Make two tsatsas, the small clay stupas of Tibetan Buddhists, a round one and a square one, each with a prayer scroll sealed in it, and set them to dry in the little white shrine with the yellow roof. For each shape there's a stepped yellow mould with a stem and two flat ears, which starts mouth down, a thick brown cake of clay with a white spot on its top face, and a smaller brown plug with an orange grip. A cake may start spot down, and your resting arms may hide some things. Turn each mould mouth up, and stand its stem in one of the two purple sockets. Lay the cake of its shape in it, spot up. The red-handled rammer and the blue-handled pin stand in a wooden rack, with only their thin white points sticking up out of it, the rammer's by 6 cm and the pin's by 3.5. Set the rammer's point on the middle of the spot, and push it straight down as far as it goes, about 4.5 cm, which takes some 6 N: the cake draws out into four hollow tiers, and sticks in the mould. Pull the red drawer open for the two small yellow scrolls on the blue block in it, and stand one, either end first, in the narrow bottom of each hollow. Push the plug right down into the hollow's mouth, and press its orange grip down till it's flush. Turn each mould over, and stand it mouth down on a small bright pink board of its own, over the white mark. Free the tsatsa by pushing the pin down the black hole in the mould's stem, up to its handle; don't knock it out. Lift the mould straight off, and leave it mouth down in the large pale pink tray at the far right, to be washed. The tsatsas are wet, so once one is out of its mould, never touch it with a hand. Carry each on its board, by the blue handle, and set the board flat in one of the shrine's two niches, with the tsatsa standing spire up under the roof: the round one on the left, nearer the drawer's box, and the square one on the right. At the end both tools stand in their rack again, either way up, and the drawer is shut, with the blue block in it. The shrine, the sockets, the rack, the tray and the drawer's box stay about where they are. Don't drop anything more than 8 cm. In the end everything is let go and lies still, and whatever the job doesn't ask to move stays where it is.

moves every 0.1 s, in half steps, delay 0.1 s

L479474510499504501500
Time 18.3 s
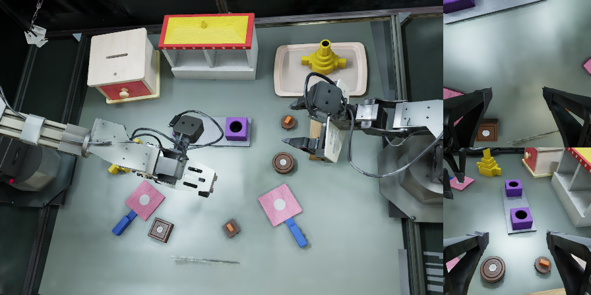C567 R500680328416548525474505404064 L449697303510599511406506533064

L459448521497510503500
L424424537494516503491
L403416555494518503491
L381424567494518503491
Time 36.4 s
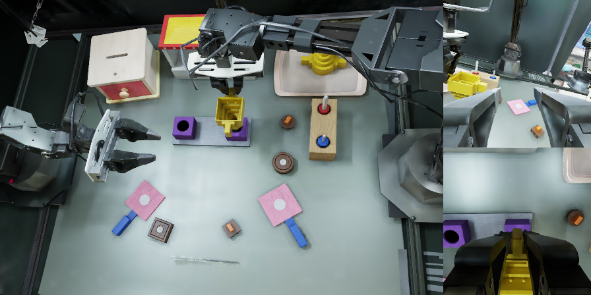C567 R473685351498600502401498512012 L439662313600500491509526596041

R497514500
R499518499
R500520500
R500524500
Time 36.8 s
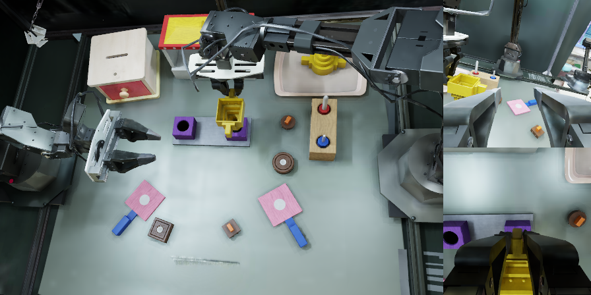C567 R473687351498600502401497512012 L439662313600500491509526596041

R499526501
R497532500
R499536501
R501534499
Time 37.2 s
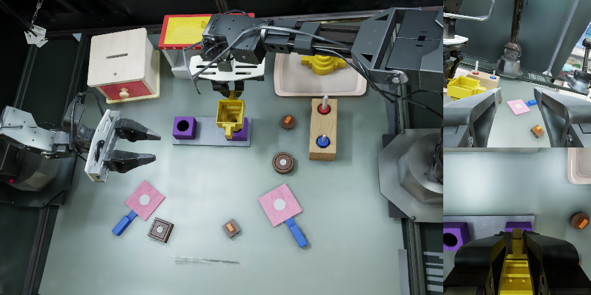C567 R473689351497600503401496512012 L439662313600500491509526596041

R500532500
R500532500
R500532500
R500530500
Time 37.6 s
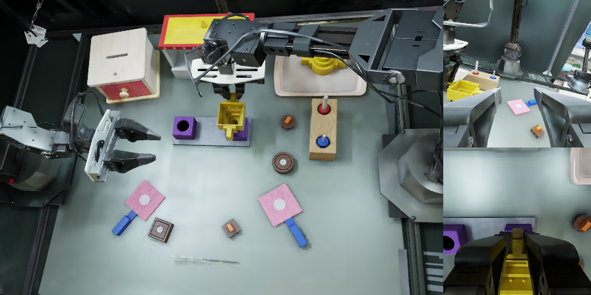C567 R473692351497600503401496512012 L439662313600500491509526596041

R500530500
R500528500
R499524501
R500522500
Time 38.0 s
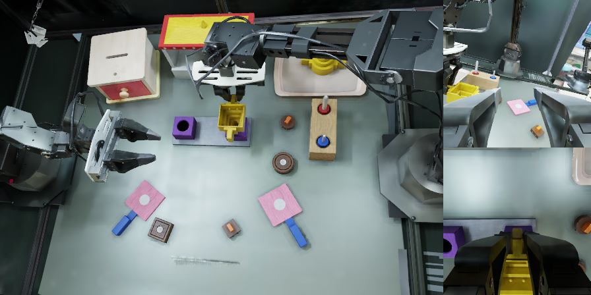C567 R473694351497600503401497512012 L439662313600500491509526596041

R499520499
R500518500
R500516500
R500518500
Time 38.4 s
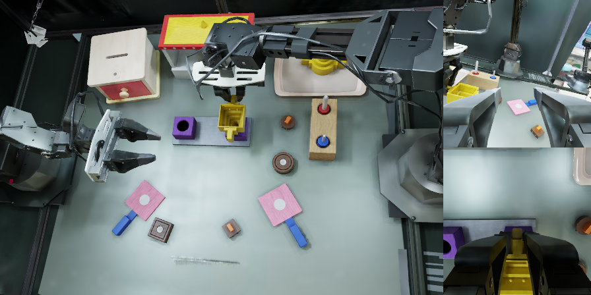C567 R473694351497600502401497512012 L439662313600500491509526596041

R500512500
R500508500
hold
hold
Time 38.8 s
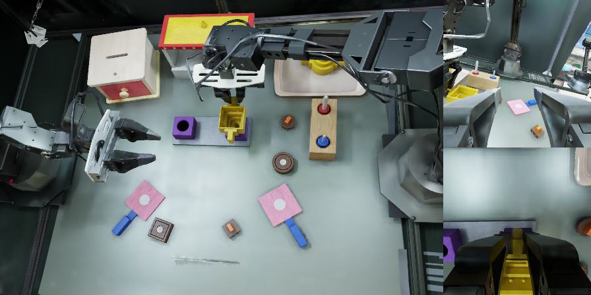C567 R473696351498600502401498512012 L439662313600500491509526596041

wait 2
R500500500499500499521
R501502499499500499521
R499500501500500500516
R497498500
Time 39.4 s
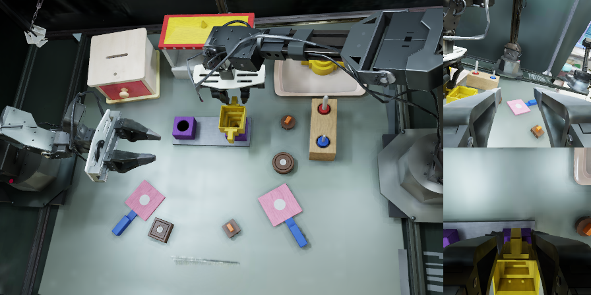C567 R473696351499600502401499512031 L439662313600500491509526596041

R499496501
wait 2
R493484501501498504500
R489472503503498506500
R489464505503500506500
R493456504
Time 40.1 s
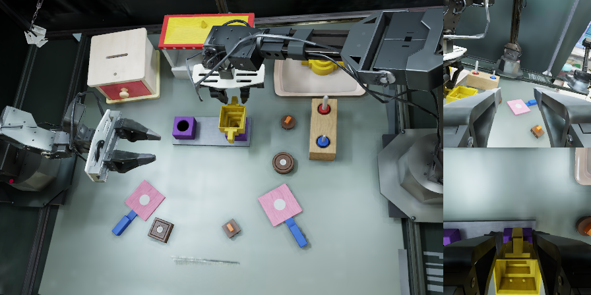C567 R472695351498600502401498512032 L439662313600500491509526596041

R496448501
R499444499500498503500
R499448499
R500454500500500500500
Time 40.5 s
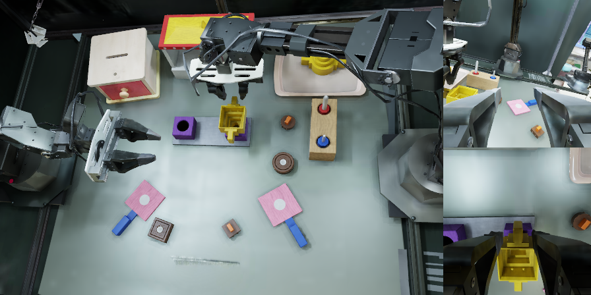C567 R473689351499600501401499512032 L439662313600500491509526596041

R527448516501488501505
R555444533501476501505
R592442555503466503506
R623452567500460500500
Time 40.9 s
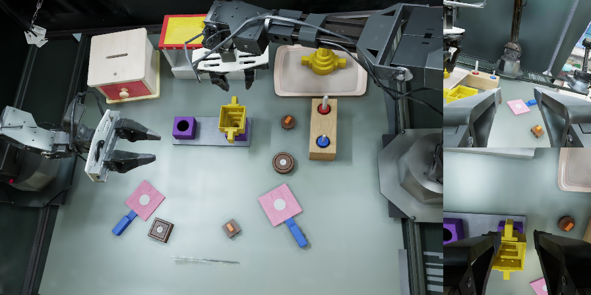C567 R480682356499600501400499498037 L439662313600500491509526596041

R635462570500458500506
R640472570499458499505
R642482569500454497506
R640488567500454497500
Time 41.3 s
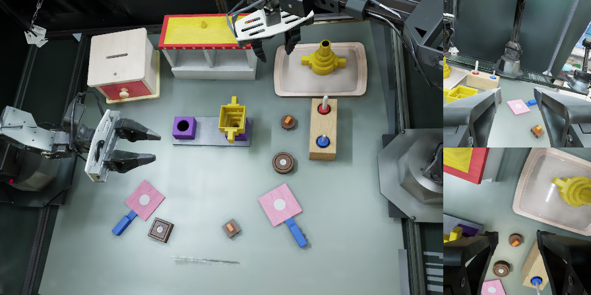C567 R504676369500600500405500469044 L439662313600500491509526596041

R632506562500454497500
R623524559500452497500
R576548535500470500500
R535564513500488500500
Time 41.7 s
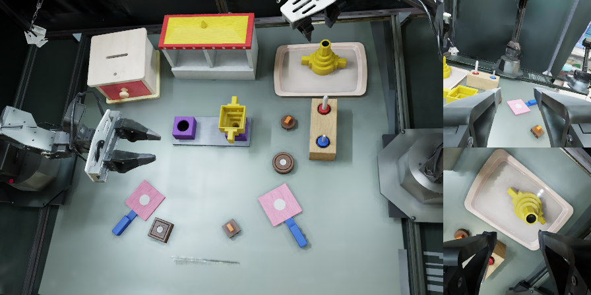C567 R525680381501600501416501445046 L439662313600500491509526596041

R506548497
R500530494
R500514494
R500510494
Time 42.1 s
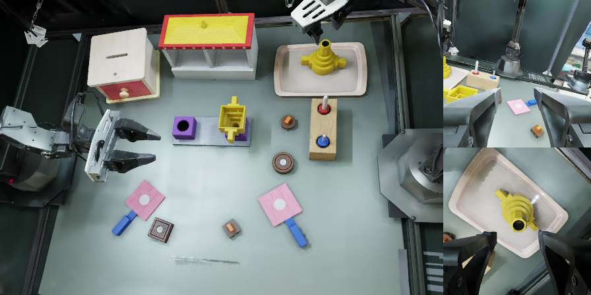C567 R526684381500600502417501444046 L439662313600500491509526596041

R499510493
R500510494
R499508496
R499504496
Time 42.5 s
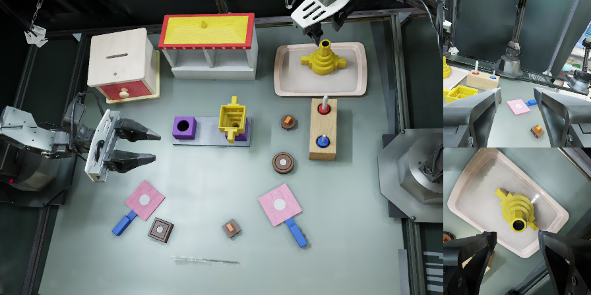C567 R526685381501600501417501444046 L439662313600500491509526596041

hold
R497502497
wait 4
R500506500
R500514500500502500500
R500526500
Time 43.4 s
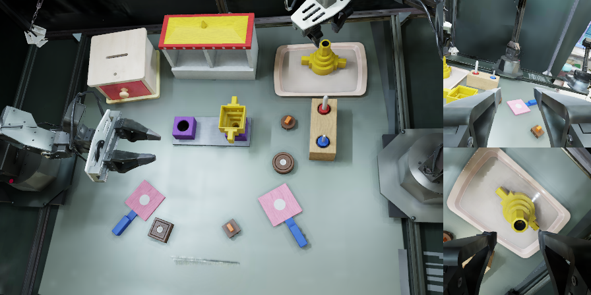C567 R526687380501600500418501443046 L439662313600500491509526596041

R500532500
R500528500
R500524500
R501522501
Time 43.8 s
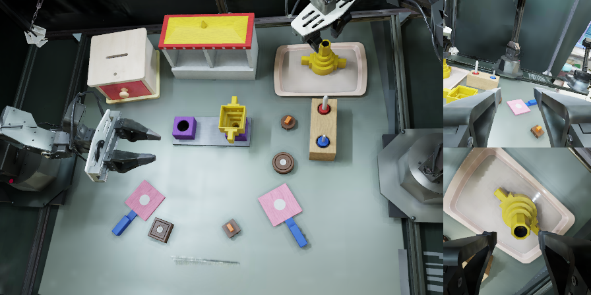C567 R526692380501600500418501443046 L439662313600500491509526596041

R499520501
R500518503
R501516501
R501514499
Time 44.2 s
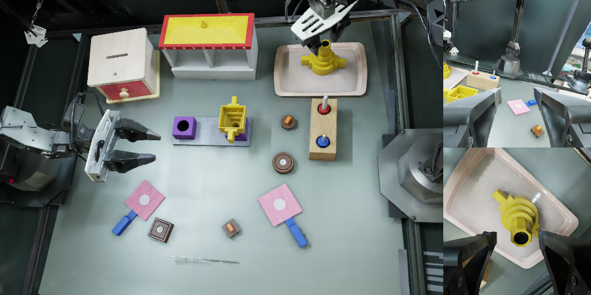C567 R526695380501600500418501443046 L439662313600500491509526596041

R500514500
R501510501
R501504501
hold
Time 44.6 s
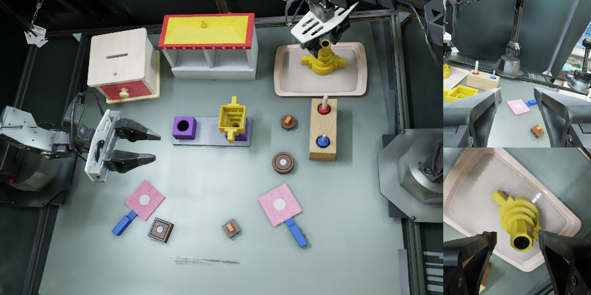C567 R526697380501600500418501443046 L439662313600500491509526596041

hold
hold
R500500500500502500467
R499500501500502500467
R500500500500500500479
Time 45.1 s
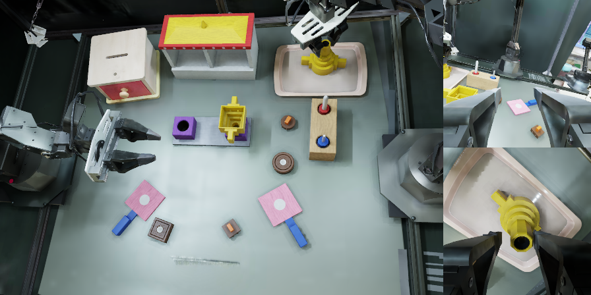C567 R526697380501600501417501444024 L439662313600500491509526596041

R499500501500500500489
R500500500501500501489
R500500500500500500489
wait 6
R497488506503500503490 L499466501513498496506
R493476510504500504490 L499428501526498489506
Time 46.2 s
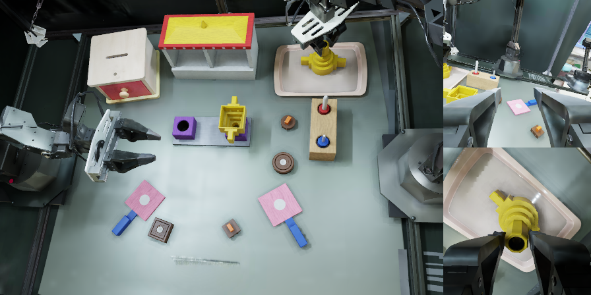C567 R526697380501600501417501444024 L439661313600500492508523597043

R494468508 L509424497538500494507
R496460510504500504490 L518436499542498501500
R497450508 L516464499528498503500
R500446506504500501490 L510478496511500500500
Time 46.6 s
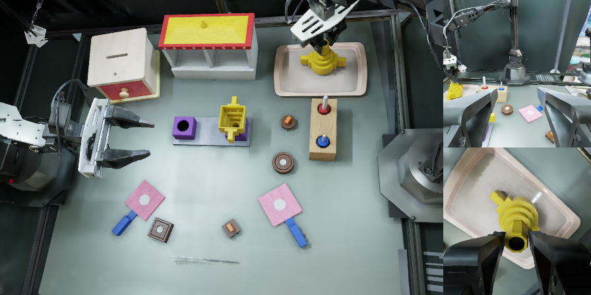C567 R526694380500600500417500444024 L440652313600501492508501600050

R501452504503500500490 L507486499
R501460504 L506486497
R487448496517500512490 L506488497
R476430490532500522490 L506486497
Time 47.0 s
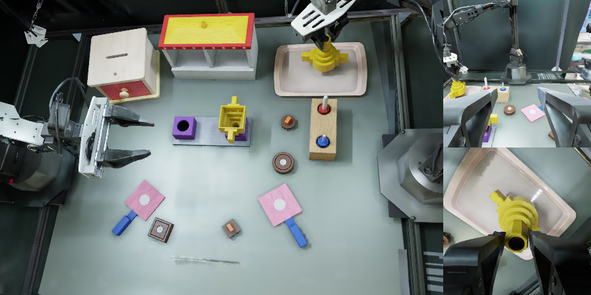C567 R526688379500600501417500444024 L440651313600501492508500600050

R458418468545496535490 L504492499
R444418448552494545490 L503496497
R432424435551490553490
R426432427550488557490
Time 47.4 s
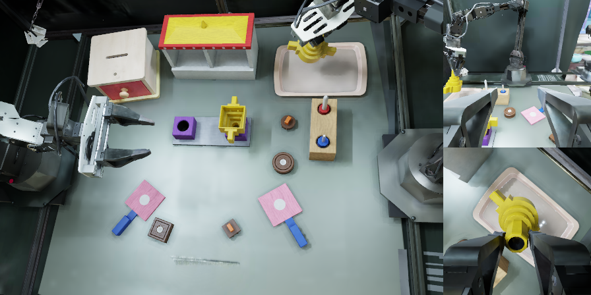C567 R517675372475592529419496442024 L441650313600500492508500600050

R419442419543486562490
R415448412536482566490
R410456406526480567490
R406462399519476568490
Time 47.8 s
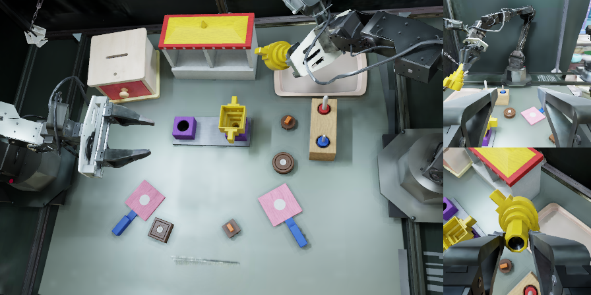C567 R502665356440567543429480432024 L441650313600500492508500600050

R394466388507472571490
R388470378500468572490
R394478385490470565490
R406488394486472555490
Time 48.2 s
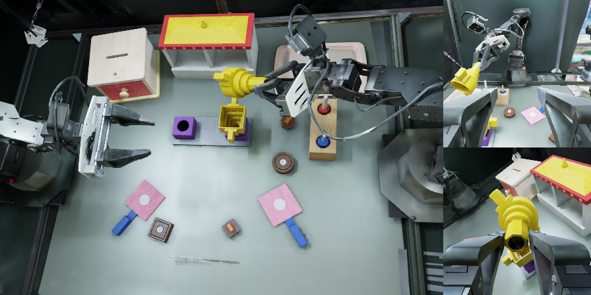C567 R483660336411534530456454423024 L441650313600500492508500600050

R407500395482472548490
R404504389478470549490
R418516404475476543490
R435520424475480538490
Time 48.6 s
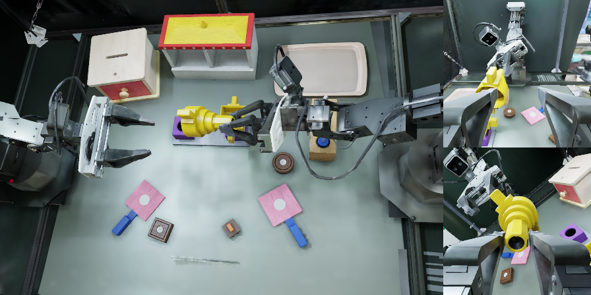C567 R467661317401509511485435426024 L441650313600500492508500600050

R463514458485488522490
R482500484496496513490
R490492496501498507490
R492490497
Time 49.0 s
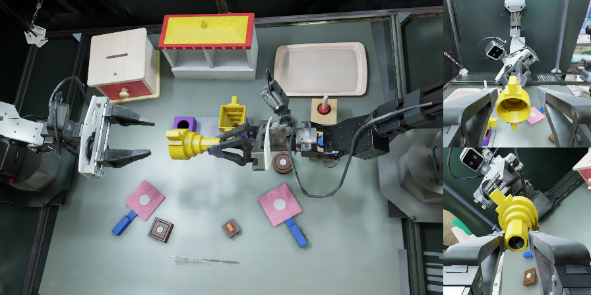C567 R464664312400502507494428430024 L441650313600500492508500600050

R493492498
R493490498
R496492499
R497496500
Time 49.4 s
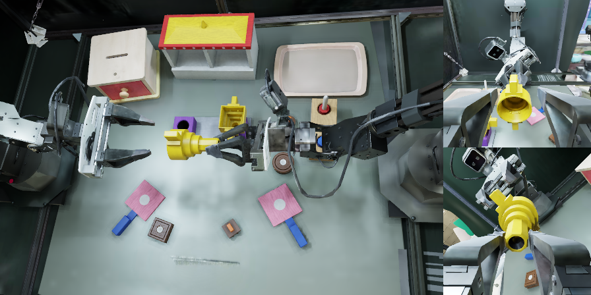C567 R463663312400500506495429430024 L441650313600500492508500600050

hold
hold
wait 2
L507502504500500497500
L514500506497502494500
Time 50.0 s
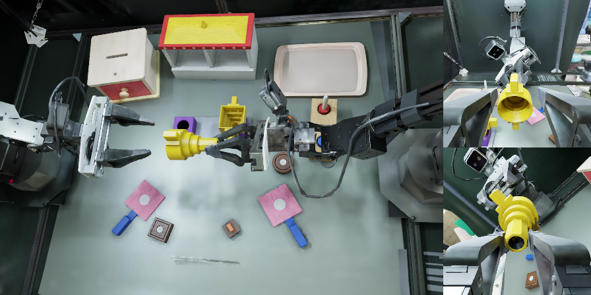C567 R463663312400500506496429430024 L441650312600499492508499600050

L524500505
L528498506
L523500503
L520500503
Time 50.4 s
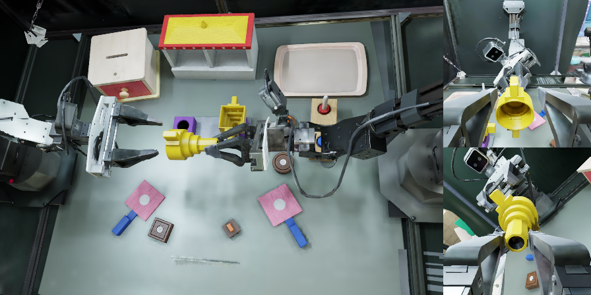C567 R463662312400500506496429430024 L446650312600497491509500600050

L517498503
L517498503
L517496503
L513500504
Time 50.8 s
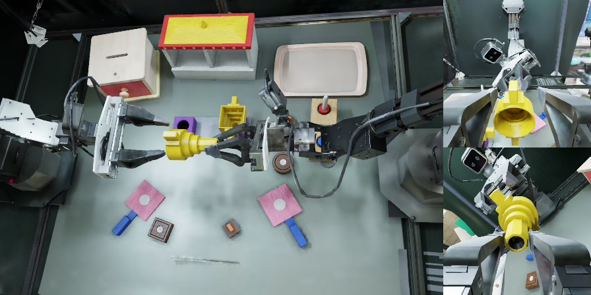C567 R463663312400500506496429430024 L449650312600497491509500600050

L511498506
L513498504
L508498506
L503496506
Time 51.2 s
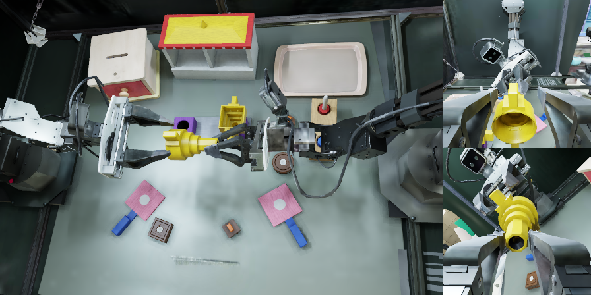C567 R463663312400500506496429430024 L451650312600498491509500600050

L500498506
L501498507
L500498506
L500498506
L499498504
hold
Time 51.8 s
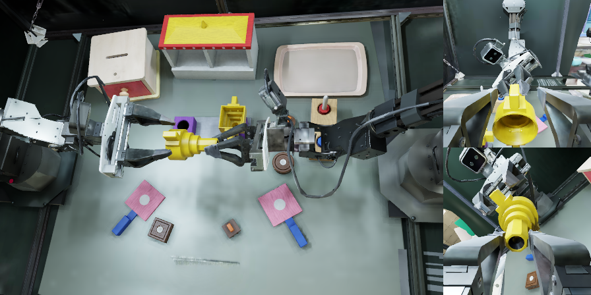C567 R463663312400500506496429430024 L451650312600497491509500600050

L500498503500500500460
L500500500500500500460
L499498501500500500464
L499500499500500500483
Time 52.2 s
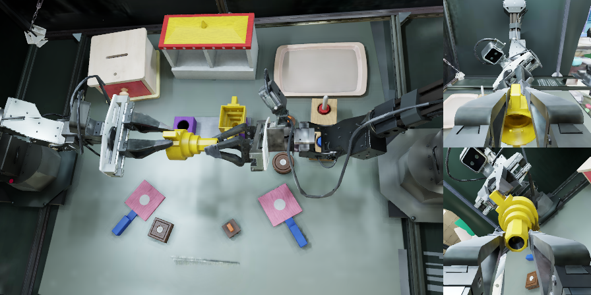C567 R463663312400500506496429430024 L451650313600497491509500600012

L499500499500500500489
L499500499500500500489
L499500499500500500489
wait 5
R500500500500500500518
R500500500500500500518
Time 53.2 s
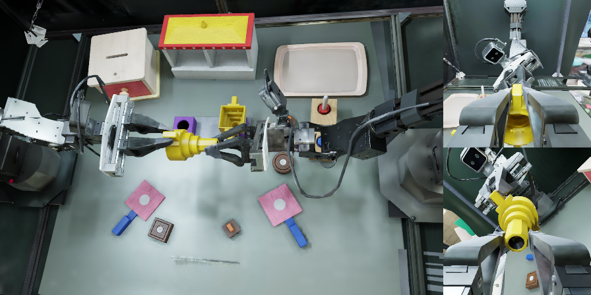C567 R463662312400500506496429430028 L451650313600497492508501600012

R500502500500500500513
hold
hold
hold
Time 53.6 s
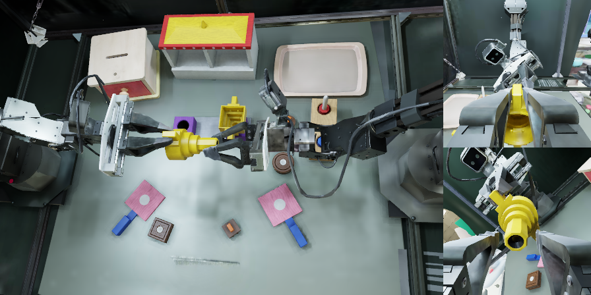C567 R463662312400499506496429430041 L451650313600497492508500600012

hold
R524500496 L483502500
R547500497 L466502502
R564498494 L462504512494498508490
R568500496 L469504519487496515490
R545502495 L480512539471490531490
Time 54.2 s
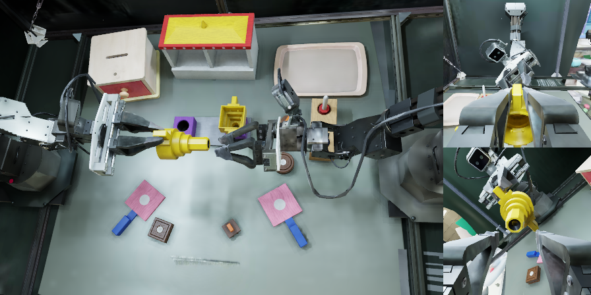C567 R471662311400499506497429430041 L445648313600499491509503600012

R523506498 L488516559460482542490
R510506499 L496516568458476546490
R508508500 L497510564461476543490
R507506499 L499516565457470547490
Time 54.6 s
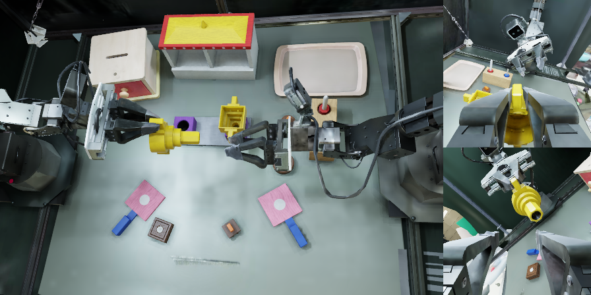C567 R473661311400499506497429430041 L443653323597525500492528596012

R507506499 L497518572454466553490
R506504500 L496522571457462553490
R503502500 L496526565458462552490
L498528561462462550490
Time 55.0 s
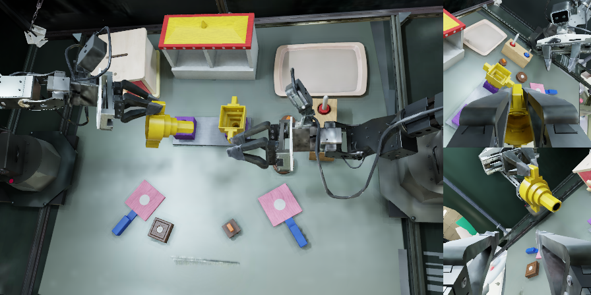C567 R474662311400499506496429430041 L442657333583556509461546580012

L498530561464460552490
L496530559465458550490
L495532558468458550490
L493536554469458552490
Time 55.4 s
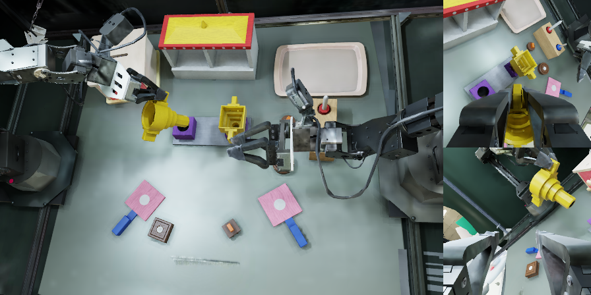C567 R474662311400499506496429430041 L441663342558581511429543556012

L493538551471456553490
L494542548474456553490
L492544547475458555490
L492552541478460555490
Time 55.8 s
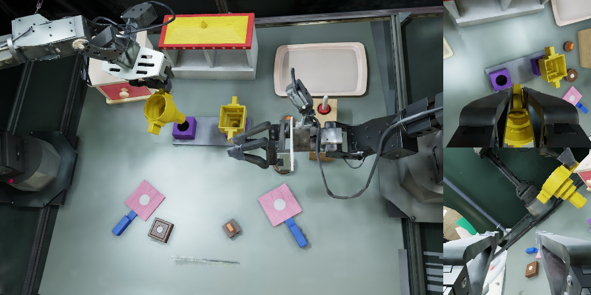C567 R474662311400499506496429430041 L440671349526596507407523529012

L491558537479462556490
L494562525488474537490
L494562517495486518490
L497538511500494506490
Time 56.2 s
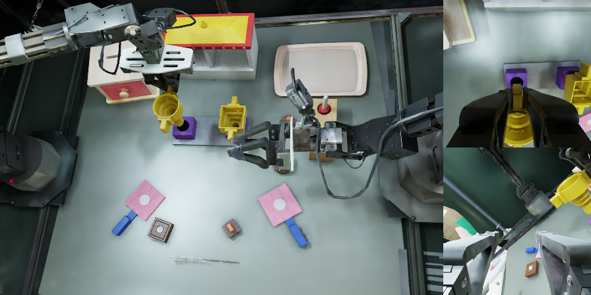C567 R474662311400499506496429430041 L440681353502600501401502512012

L493520507
L490508507
L490504507
L490504507
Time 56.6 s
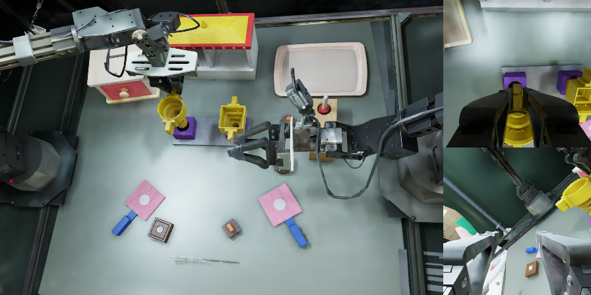C567 R474662311400499506496429430041 L440683353502600501401502512012

L489504505
L490504504
L493502504
hold
hold
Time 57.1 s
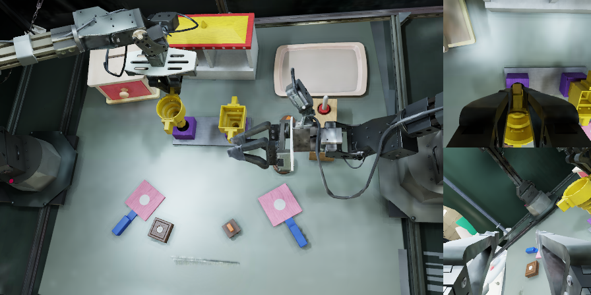C567 R474662311400499506496429430041 L439684354500600501401500511012

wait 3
L501500499
L503500497503500497490
L501506496
L501506496
L503506494
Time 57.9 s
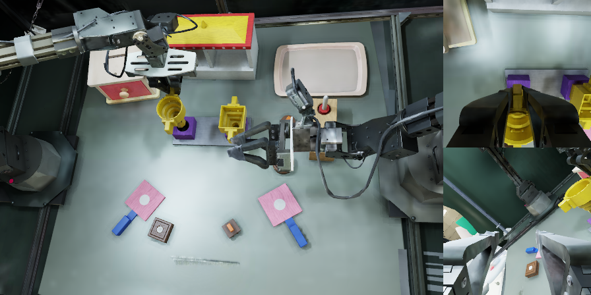C567 R474662311400499506496429430041 L439686354500600501400500510012

L503504494
L503506494
L504506496
L504508496
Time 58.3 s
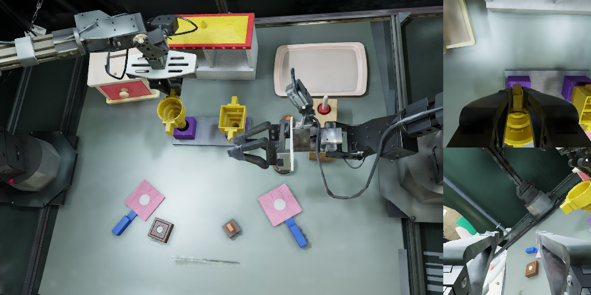C567 R474662311400499506496429430041 L439687355501600502400501510012

L503512494
L501516496
L504520496
L503524497
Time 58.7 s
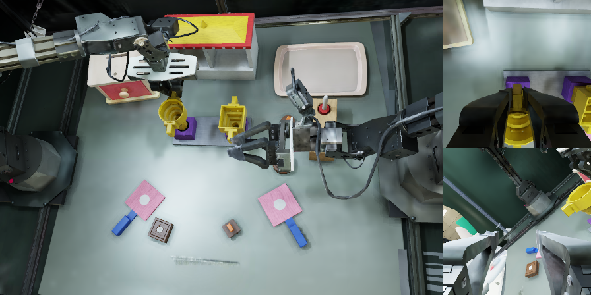C567 R474662311400499506496429430041 L439689354502600502401502510012

L501528499
L501520499
L503518497
L501518499
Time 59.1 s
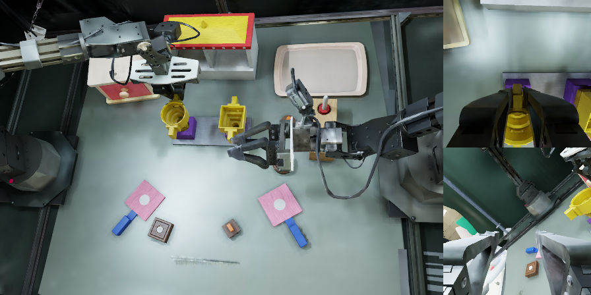C567 R474662311400499506496429430041 L439692354502600502401502510012

L500520497
L503518497
L503516497
L501514499
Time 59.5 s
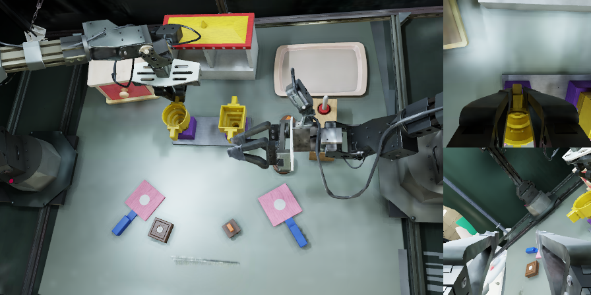C567 R474662311400499506496429430041 L439694354502600502401501510012

L503512497
L503508497
L501508496
L503506497
